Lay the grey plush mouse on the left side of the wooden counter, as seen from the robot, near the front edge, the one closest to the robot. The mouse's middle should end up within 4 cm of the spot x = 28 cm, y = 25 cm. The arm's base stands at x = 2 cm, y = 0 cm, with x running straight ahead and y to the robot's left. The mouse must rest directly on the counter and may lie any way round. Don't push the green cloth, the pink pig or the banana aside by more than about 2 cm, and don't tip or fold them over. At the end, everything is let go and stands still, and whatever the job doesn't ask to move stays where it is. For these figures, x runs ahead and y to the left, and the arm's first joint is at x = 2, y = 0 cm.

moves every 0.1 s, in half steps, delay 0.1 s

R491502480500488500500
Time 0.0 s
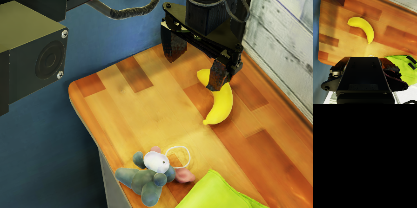C552 R511606349500600499427501568049

R485504457500474500500
R473504429500464500500
R467504416503460501500
R463508404503458501500
R465512403503458501500
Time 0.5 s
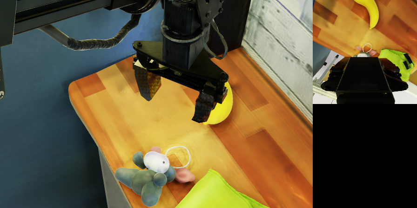C552 R504608336500600499410501543049

R467524413501462502500
R472532424503466501500
R483536451501478502500
R491536470501488502500
R498524487501494502500
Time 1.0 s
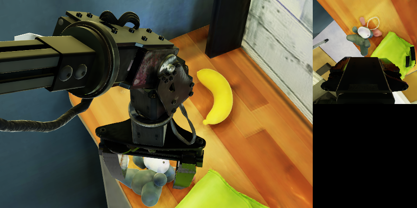C552 R498614321501600500401501513049

R496512488
R499506491
R498506494
R498506494
R500506493
R498504494
R499502496
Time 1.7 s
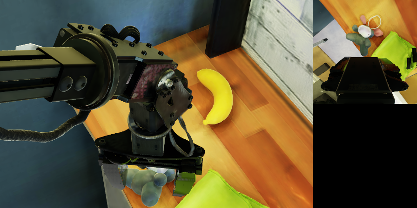C552 R498616320501600501401500512049

hold
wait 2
R495524503
R492548506
R489556502497500502494
R492550498497500502494
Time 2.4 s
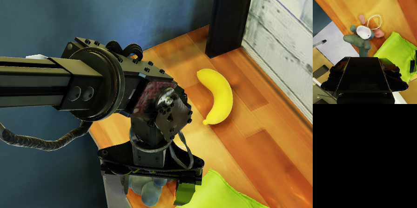C552 R498623319501600501401501513047

R494528499498500501488
R494510499498498501488
R497500502500498500488
R498500504500500500488
R498500504500500500488
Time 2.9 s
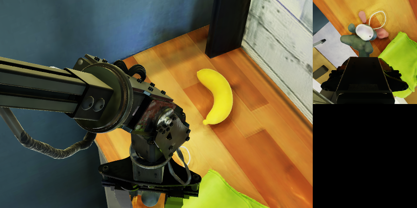C552 R498626319500600501401500513029

R498500504500498500488
R498486504500500500488
R498472504500500500490
R499452506500500500493
R499436513503500498494
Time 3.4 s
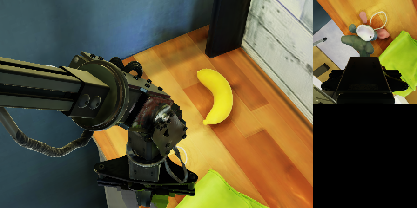C552 R496625318498600499401498512009

R502436520504500495495
R499444523504500495495
R500466517502498496504
R502482511
R503492505
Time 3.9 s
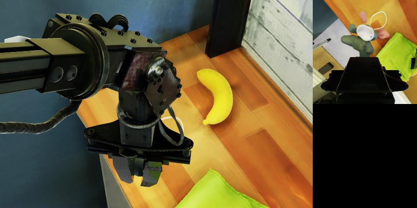C552 R495614321498600500401498513009

R504494502
R507492503
R506492501
R504494502
R503496501
hold
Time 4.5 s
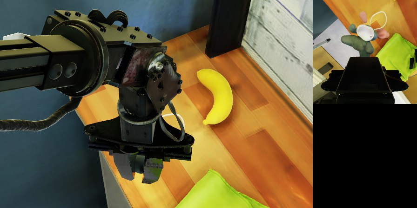C552 R496614322499600500401499513009

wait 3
R492498520500498500500
R484496540500494500500
R469498568500486500500
R458504584498484501500
R453520593498484501500
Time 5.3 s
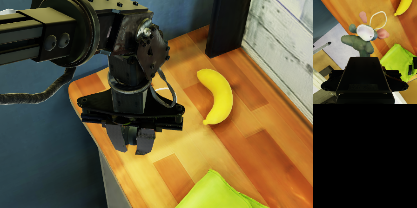C552 R493611331501600502401500510009

R451534592497484502500
R465562558497486502500
R480582528497490502500
R491572504497496502500
R495556496
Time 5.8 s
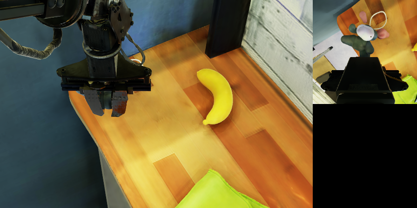C552 R486623347500600502400500501009

R495532493
R495516493
R495510493
R495508493
R495508493
R495508496
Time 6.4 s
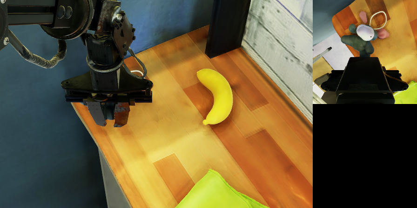C552 R486625347500600502400500501009

R496506498
R498504497
hold
hold
hold
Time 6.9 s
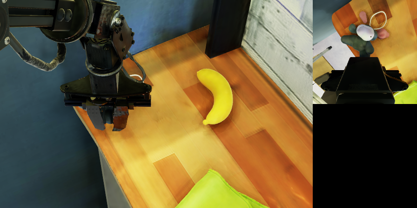C552 R486626346500600501400500501009

hold
R500502500500500500527
R501500502500500500527
R500500500500500500518
hold
hold
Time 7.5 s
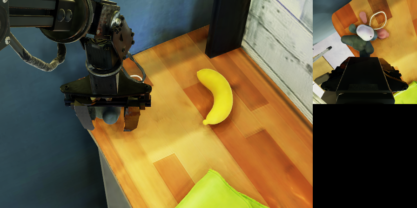C552 R486626346500600501400500501035

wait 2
R500478500
R500454500
R499424503500500500505
R502404506503500498505
R505406511508500497511
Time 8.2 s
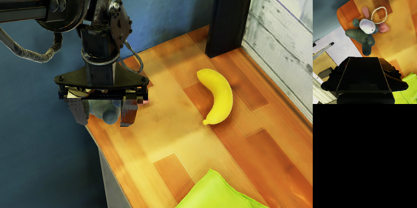C552 R485616345498600498400498501040

R503418508506498498509
R505452507503500498505
R505478507
R502492503
R503492501
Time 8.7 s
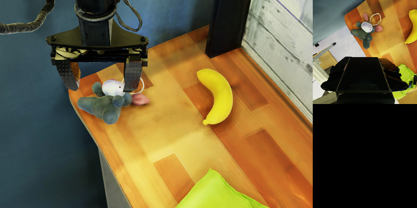C552 R485607346499600499400499501049

R503492501
R502494503
R502494503
hold
hold
hold
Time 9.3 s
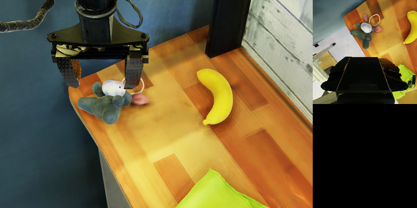C552 R485606346499600500400499500049

hold
hold
hold
hold
hold
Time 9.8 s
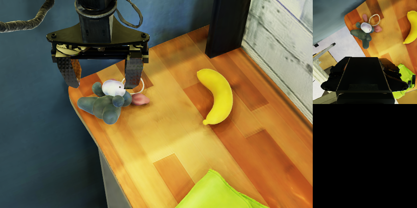C552 R485606346499600500400499500049

hold
hold
hold
hold
hold
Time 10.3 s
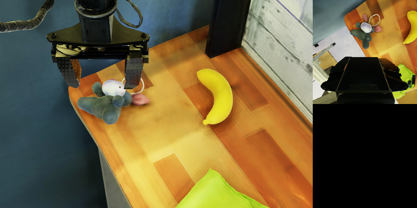C552 R485606346499600500400499500049

done
